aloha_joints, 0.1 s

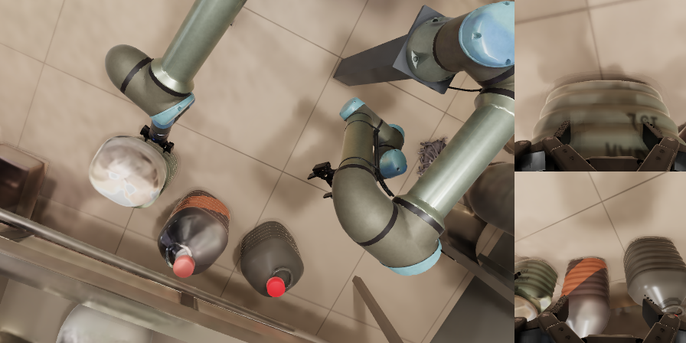R joints 256 -6 127 -255 -99 9, -479 -282 458, -62 30 -72, -43 -90 0, 88. L joints 253 28 57 -211 -87 -5, -661 345 123, -57 10 -81, -18 -98 0, 87. Camera -314 85 1531, -18 -14 -97, 43 -90 5
[4.421, 0.484, 0.997, -3.680, -1.517, -0.081, 0.99, 4.463, -0.108, 2.224, -4.446, -1.721, 0.159, 1.00]

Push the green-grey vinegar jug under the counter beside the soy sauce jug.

[4.421, 0.484, 0.999, -3.675, -1.517, -0.080, 0.99, 4.463, -0.108, 2.224, -4.446, -1.721, 0.159, 1.00]
